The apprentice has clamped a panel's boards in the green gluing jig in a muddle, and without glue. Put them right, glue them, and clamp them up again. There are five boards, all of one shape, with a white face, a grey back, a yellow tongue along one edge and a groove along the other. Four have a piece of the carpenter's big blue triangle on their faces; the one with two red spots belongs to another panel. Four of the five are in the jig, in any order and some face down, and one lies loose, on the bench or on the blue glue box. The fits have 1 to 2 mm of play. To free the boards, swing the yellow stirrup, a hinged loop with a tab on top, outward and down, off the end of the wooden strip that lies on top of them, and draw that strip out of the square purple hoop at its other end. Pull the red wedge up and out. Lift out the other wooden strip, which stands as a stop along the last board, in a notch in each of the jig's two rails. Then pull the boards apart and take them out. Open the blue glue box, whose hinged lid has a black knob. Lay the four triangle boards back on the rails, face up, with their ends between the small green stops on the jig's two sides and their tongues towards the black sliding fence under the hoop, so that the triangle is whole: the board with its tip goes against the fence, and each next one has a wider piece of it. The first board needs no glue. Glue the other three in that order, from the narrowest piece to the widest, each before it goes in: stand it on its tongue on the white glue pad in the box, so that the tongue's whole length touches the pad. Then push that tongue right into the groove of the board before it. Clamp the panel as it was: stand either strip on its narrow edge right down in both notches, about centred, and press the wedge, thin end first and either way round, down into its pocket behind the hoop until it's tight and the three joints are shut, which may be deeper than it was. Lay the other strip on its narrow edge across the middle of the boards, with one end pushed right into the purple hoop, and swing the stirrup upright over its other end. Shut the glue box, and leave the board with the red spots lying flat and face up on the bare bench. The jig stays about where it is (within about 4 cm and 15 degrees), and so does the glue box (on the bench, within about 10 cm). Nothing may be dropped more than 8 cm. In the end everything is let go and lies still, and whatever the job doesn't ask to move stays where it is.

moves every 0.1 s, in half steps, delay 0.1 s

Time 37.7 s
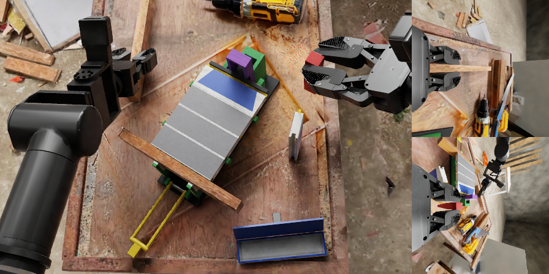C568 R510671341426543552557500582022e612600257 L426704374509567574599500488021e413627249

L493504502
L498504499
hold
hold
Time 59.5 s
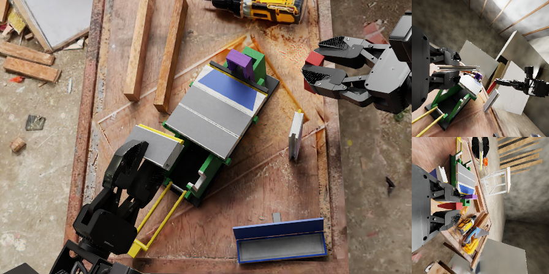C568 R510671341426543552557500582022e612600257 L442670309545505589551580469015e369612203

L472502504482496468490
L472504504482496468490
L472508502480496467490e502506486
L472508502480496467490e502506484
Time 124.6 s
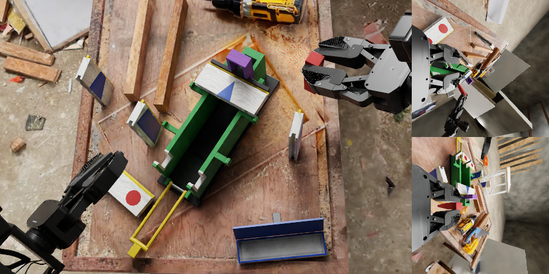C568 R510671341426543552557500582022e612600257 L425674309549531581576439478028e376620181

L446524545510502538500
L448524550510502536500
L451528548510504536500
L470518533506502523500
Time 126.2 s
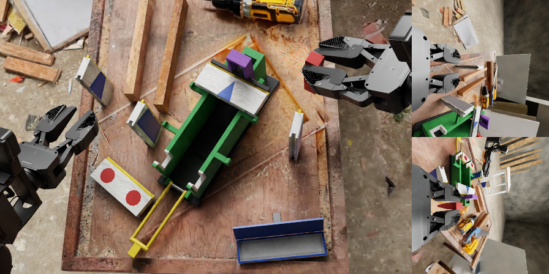C568 R510671341426543552557500582022e612600257 L404690337530542585595497468028e383631203

L502508513501500502500
L502506513
L502504513
L501504513499502502500
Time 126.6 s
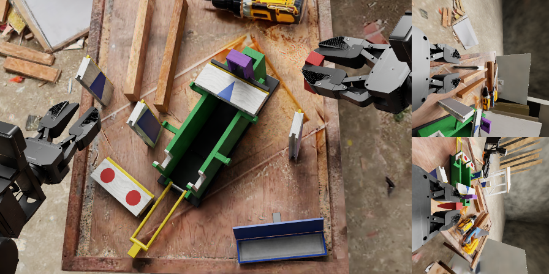C568 R510671341426543552557500582022e612600257 L404692340530542586595499468028e385632205

L501504511
L500502506
L501504502
hold
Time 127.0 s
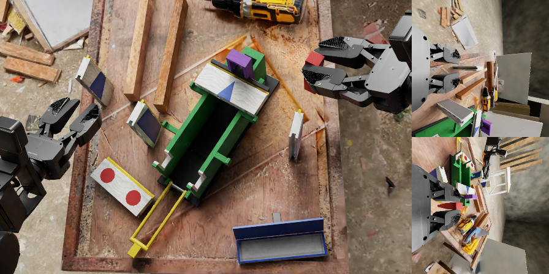C568 R510671341426543552557500582022e612600257 L404692342530542585594500467028e385632207

hold
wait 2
L506510516
L510516532500498500500
L515514535
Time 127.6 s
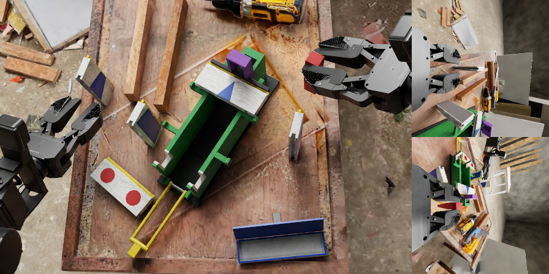C568 R510671341426543552557500582022e612600257 L405694345530543585595499467028e387633210

L509506521
L503504518
L503506518
L507506519
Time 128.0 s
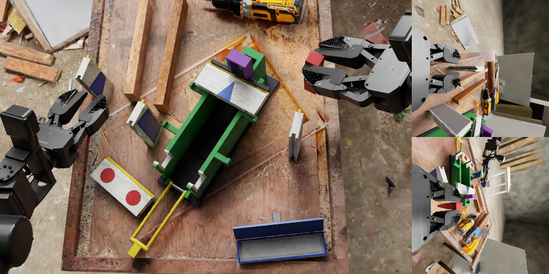C568 R510671341426543552557500582022e612600257 L406696349529543585595499468028e390635214

L506504514
L504504514
L502502513
L503504511
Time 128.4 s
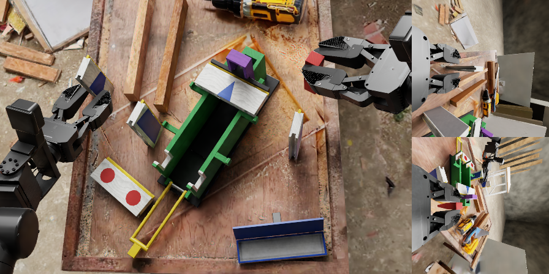C568 R510671341426543552557500582022e612600257 L407697351529543585595499468028e392635217

L503504511
L504502507
L501498504
hold
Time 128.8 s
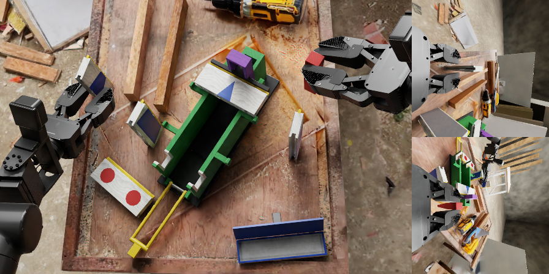C568 R510671341426543552557500582022e612600257 L408698353529543586595499468028e393636219

hold
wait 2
L500500500502498501482
L500502500502498501482
L502504499500500500486
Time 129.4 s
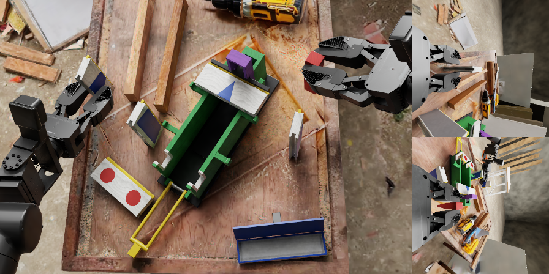C568 R510671341426543552557500582022e612600257 L408698353529542586595500468015e393636219

L501502498498500499494
L499502498498500499495
L499502498500500500495
L491462473500500500504
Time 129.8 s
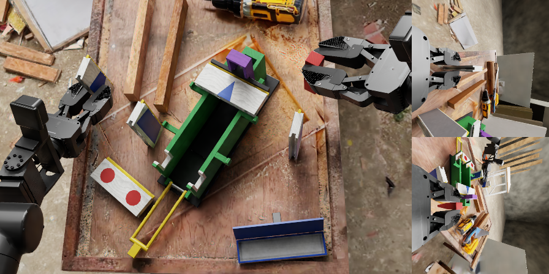C568 R510671341426543552557500582022e612600257 L408698353529542586595500468015e391634217

L481420449
L474396437
L479398434
L499418429492498491500
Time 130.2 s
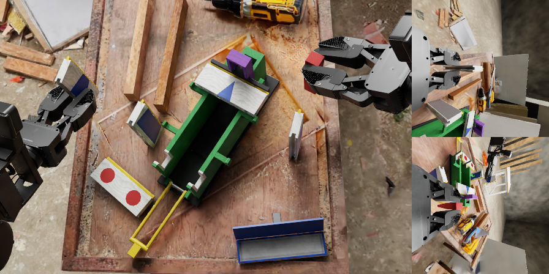C568 R510671341426543552557500582022e612600257 L404680342529542586595499468015e382628206

L512432429487498482500
L529456435480498474500
L528474446477496471500e488484470
L537486450475494470500e498496477
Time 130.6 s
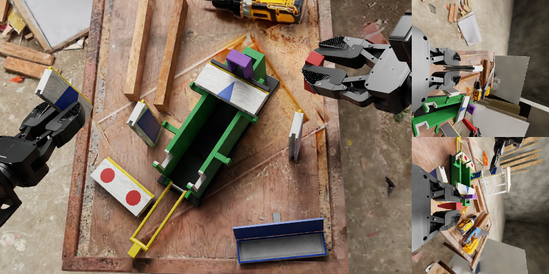C568 R510671341426543552557500582022e612600257 L409670329535548581594479472015e375621196

L538490453475492470500
L545492452475494470500
L543496452475492472500
L543496452472492473500
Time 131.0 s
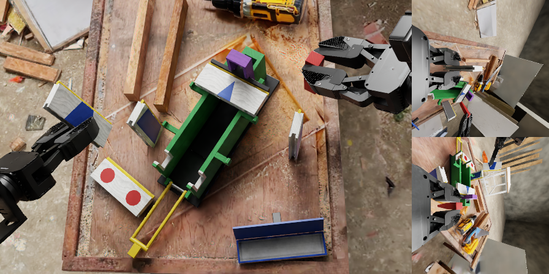C568 R510671341426543552557500582022e612600257 L418669320541554574588455484015e375621193

L545496451472492473500
L545494452472490475500
L547496451471490477500
L550496450471490477500
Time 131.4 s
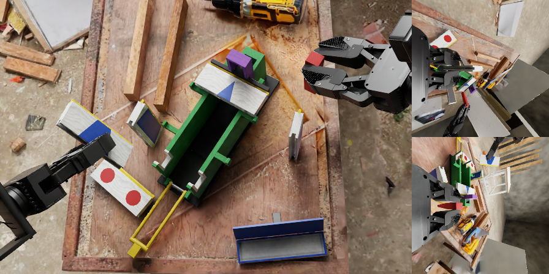C568 R510671341426543552557500582022e612600257 L427668310546560565578438502015e375621191

L552496450469490477500
L553496453469488479500e514518487
L554496455469486479500e518522487
L558498456471486479500
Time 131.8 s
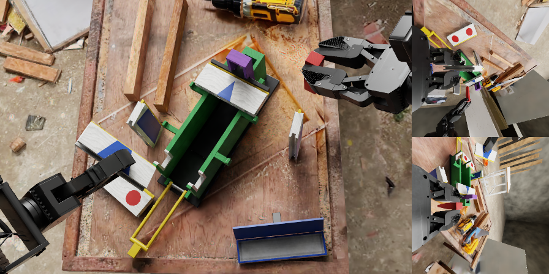C568 R510671341426543552557500582022e612600257 L437668301550567555567430524015e377624189

L558502458470484483500
L566504459468484482500
L570504460468484482500
L571506464467484484500
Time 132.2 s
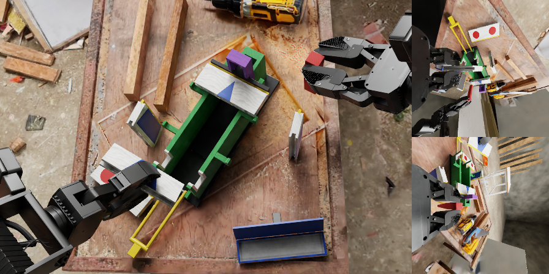C568 R510671341426543552557500582022e612600257 L446668294551572547556430545015e381628187

L573506465466484486500
L574504465468482489500
L574502467470480489500
L574504465470480489500
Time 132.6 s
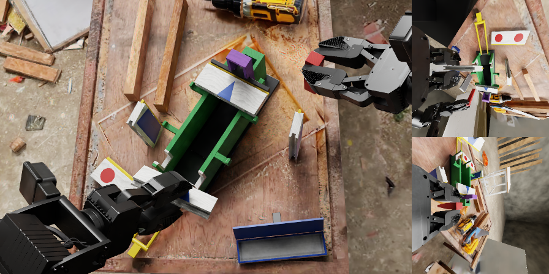C568 R510671341426543552557500582022e612600257 L461670287551578535540442571015e392638189

L573506465467480491500
L574504465469478493500
L576502468471478494500e549528531
L552498479483488495500e508506531
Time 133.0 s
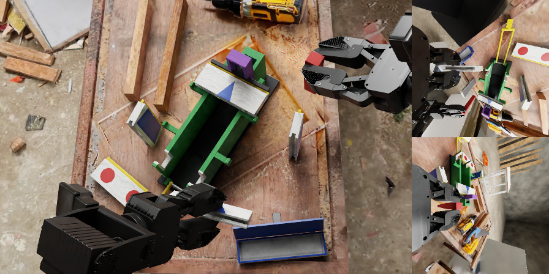C568 R510671341426543552557500582022e612600257 L474673280550583525524459588015e404646192

L548500478484488499500
L553506474477480502500
L552500477484488498500e505502549
L546506478485488500500e485488573
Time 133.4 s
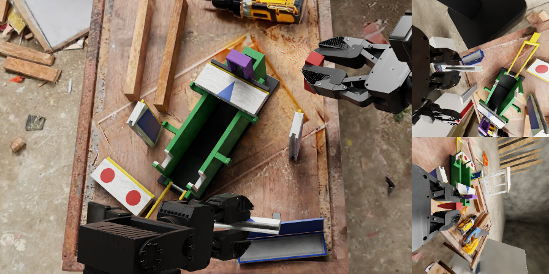C568 R510671341426543552557500582022e612600257 L484674276548586519514471595015e408647201

L551518473477478502500
L542512477485490502500
L535524481486490504500e512492560
L535542481482480505500e524494561
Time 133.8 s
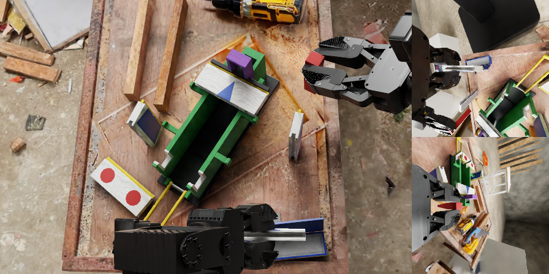C568 R510671341426543552557500582022e612600257 L491677272545588514501484599015e408646213

L535536479484486504500
L520534489493496502500
L510538495
L507538491e495502488
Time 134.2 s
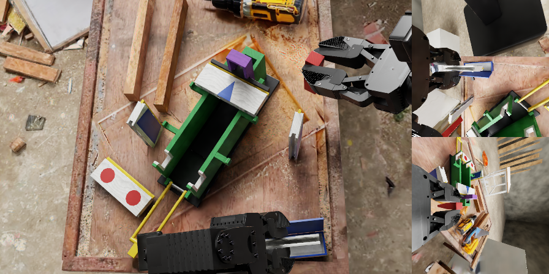C568 R510671341426543552557500582022e612600257 L496685270542590511495490599015e412646218

L502530492e491498495
L499524496498498499500
L501520496
L502516494
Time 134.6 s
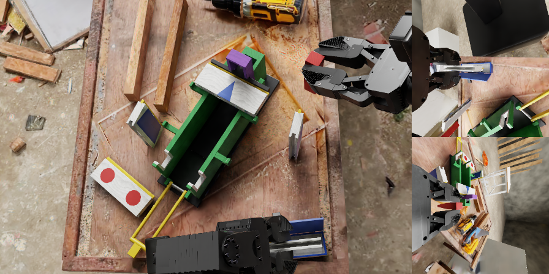C568 R510671341426543552557500582022e612600257 L496690269543590511494491599015e411646216

L501514496e495498503
L501514496e495496505
L499514498
L499512498
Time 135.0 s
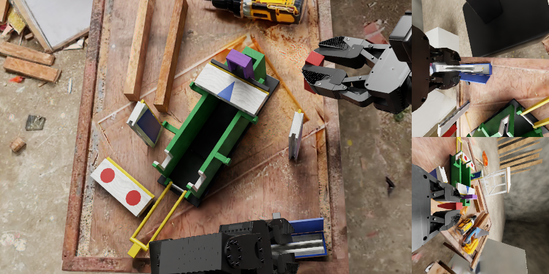C568 R510671341426543552557500582022e612600257 L497693269543590511494491599015e411646216

L499508496
L499504498
hold
hold
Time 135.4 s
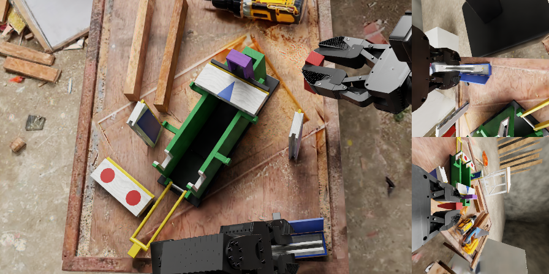C568 R510671341426543552557500582022e612600257 L497694269543590511494491599015e411647215

L497514497498500501500
L497526497
L496520499
L497518497
L498518499
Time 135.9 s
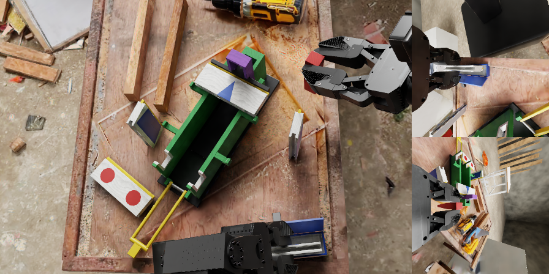C568 R510671341426543552557500582022e612600257 L497697269542590510494491599015e411647213

L497516495
L497510495498498501500
L495510495
L495512495497500503500
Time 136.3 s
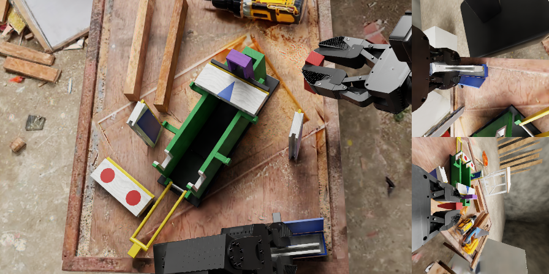C568 R510671341426543552557500582022e612600257 L496699269542590510494492599015e411647212

L493516494
L492520491
L490518491
L491516489495498503500
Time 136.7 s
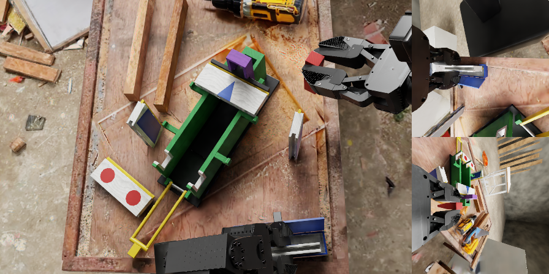C568 R510671341426543552557500582022e612600257 L496700269542590510494491599015e411647212

L491514489495498503500
L491514489495498503500
L491514489495500503500
L491514489495500503500
L491514489
L491514489
L491514489
L491514489
L491514489
L491514489
L491514489
L491514489
L493468494
L497422497
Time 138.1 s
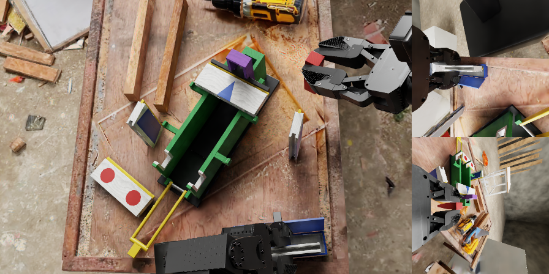C568 R510671341426543552557500582022e612600257 L495699267540591507493495600015e411647214

L502392515508506494500
L496394520514512487500
L483424516520516483500
L482442520523520479500
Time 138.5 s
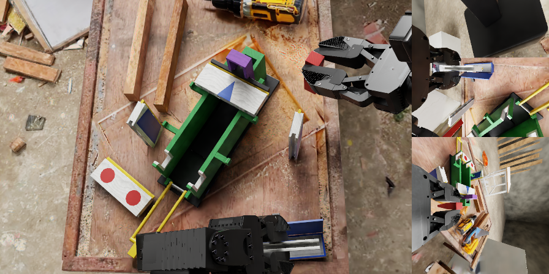C568 R510671341426543552557500582022e612600257 L495681270546588511499488599015e406643219

L475462514521520479500e432480431
L473464523525518478500e432474431
L468474526526516480500
L465480527526514480500
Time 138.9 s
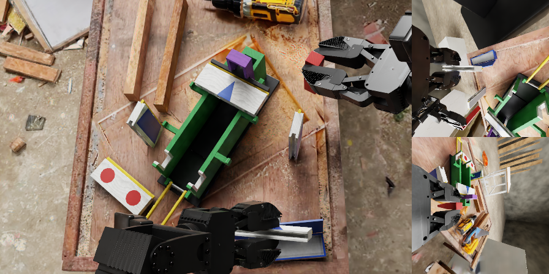C568 R510671341426543552557500582022e612600257 L491672275563575519512467594015e392638205

L460490530528514483500
L458496532529514485500
L460500532529512485500
L462500533529510485500e484482470
